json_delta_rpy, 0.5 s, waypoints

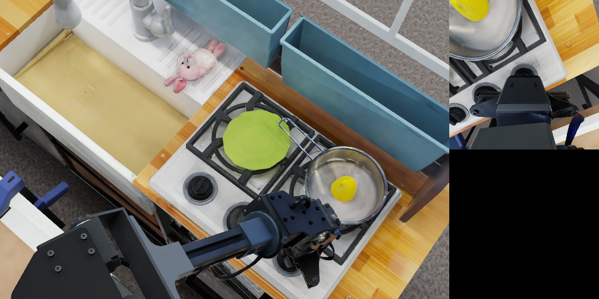R 249 -93 30, 0 0 -100, -49 -87 0, 8. Camera 79 -118 753, 29 24 -93, 64 -77 0

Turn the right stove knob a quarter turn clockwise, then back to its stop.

{"arm": {"position": {"x": 0.0, "y": 0.6, "z": 0.0}, "rotation": {"roll": 0.0, "pitch": 0.1, "yaw": 34.7}, "grip": 0.00}}
